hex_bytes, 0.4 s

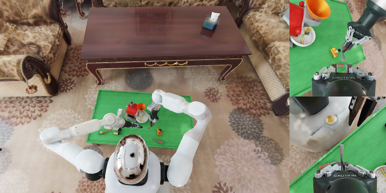R 86 1267 462, -13 89 -45, -73 22 65, 6. L -4 1204 429, 69 72 10, 70 -62 -36, 25. Camera 1651, 2 86 51, 100 -2 0

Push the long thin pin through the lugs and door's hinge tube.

80E8038087FA812800FFF8088658687E97C07D3BF3
